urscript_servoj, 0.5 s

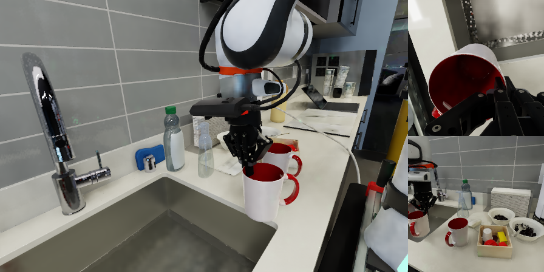R joints -9 -21 26 -163 20 134 100, 301 95 283, -14 4 -99, 97 -19 -15, 7. Camera 94 462 519, 64 -69 -33, -74 -67 -4
servoj([-0.1569, -0.3656, 0.4522, -2.8396, 0.3528, 2.3302, 1.7468])
rq_move(235)

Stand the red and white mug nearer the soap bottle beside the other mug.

servoj([-0.2883, -0.4838, 0.3877, -2.9320, 0.3618, 2.3469, 1.8845])
rq_move(255)
